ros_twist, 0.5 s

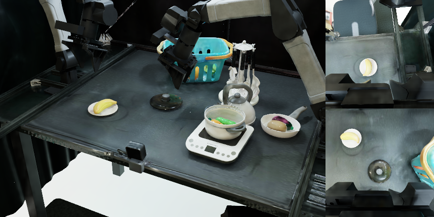R 14 9 89, 2 40 -92, 100 -3 0, 53. L -91 294 136, -42 7 -91, 13 99 2, 58. Camera -1070 -435 656, 79 37 -49, 42 -91 -1

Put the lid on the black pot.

right_twist: {linear: {x: 0.000, y: 0.084, z: -0.050}, angular: {x: 0.01, y: 0.00, z: 0.00}}
right_gripper: {position: 0.051}
left_twist: {linear: {x: 0.000, y: 0.000, z: 0.000}, angular: {x: 0.00, y: 0.00, z: 0.00}}
left_gripper: {position: 0.058}
